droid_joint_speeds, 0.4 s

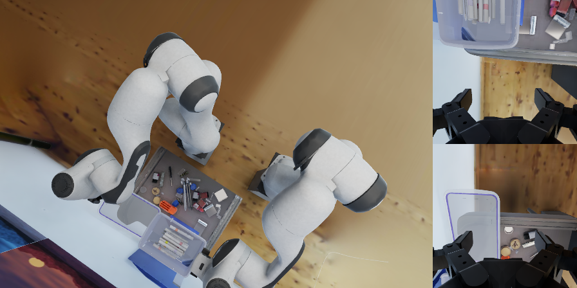R joints -9 -24 -17 -153 -8 129 26, 347 -400 225, 0 0 -100, -100 1 0, 85. L joints 6 -19 -24 -152 -8 136 34, 399 112 206, 6 2 -100, -100 -1 -6, 85. Camera 139 -35 1259, -14 -8 -99, -49 87 0

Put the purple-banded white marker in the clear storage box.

[0.00, 0.00, 0.00, 0.00, 0.00, 0.00, 0.00, 0.00, 0.00, -0.06, 0.10, 0.00, 0.02, -0.15, 0.08, 0.00]
